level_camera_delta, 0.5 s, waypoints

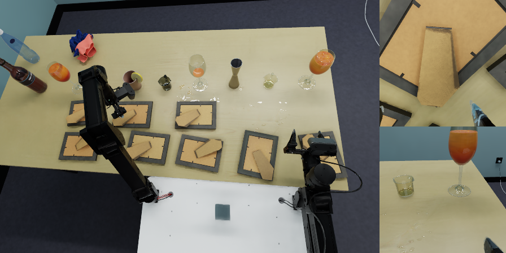R 331 811 243, 8 9 99, 99 9 -9, 88. L -445 846 399, -8 99 -7, 57 -1 -82, 78. Camera 943, -12 93 33, 99 13 0

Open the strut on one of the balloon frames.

L500525500500500500499
